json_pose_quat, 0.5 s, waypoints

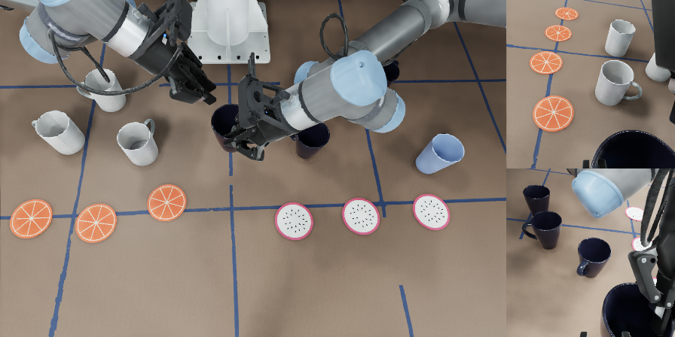R 425 -45 259, 11 64 -76, 99 -1 14, 35. L 511 -5 211, -11 -64 -76, -99 1 13, 11. Camera 836 -5 808, -40 7 -92, 6 100 5
{"right": {"position": [0.425, -0.045, 0.259], "rotation": [0.193, -0.648, -0.678, -0.288], "gripper": 0.035}, "left": {"position": [0.511, -0.005, 0.211], "rotation": [0.286, 0.677, -0.650, 0.194], "gripper": 0.011}}

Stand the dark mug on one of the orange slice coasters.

{"right": {"position": [0.433, 0.002, 0.210], "rotation": [0.194, -0.648, -0.678, -0.288], "gripper": 0.034}, "left": {"position": [0.510, -0.008, 0.209], "gripper": 0.000}}
